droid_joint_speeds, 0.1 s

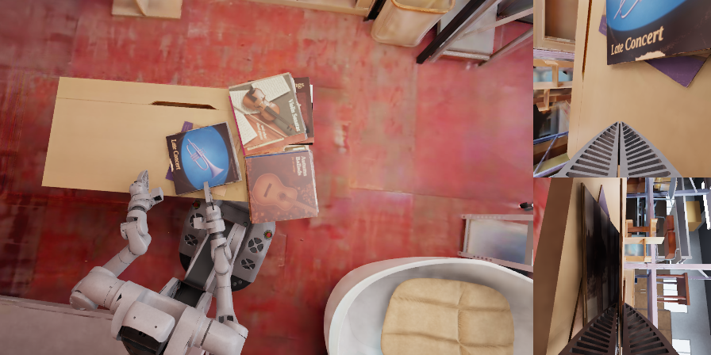R joints -98 -3 -27 -94 -103 6 -16, 421 136 48, 81 58 -10, 9 6 99, 4. L joints 109 26 9 -147 99 60 -65, 367 409 116, 62 44 -64, -52 -37 -77, 0. Camera 405 -189 1520, 11 5 -99, 37 -93 0

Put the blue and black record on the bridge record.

[-0.19, 0.03, -0.01, -0.86, -0.05, 0.15, 1.37, 0.80, 0.00, 0.00, 0.00, 0.00, 0.00, 0.00, 0.00, 1.00]
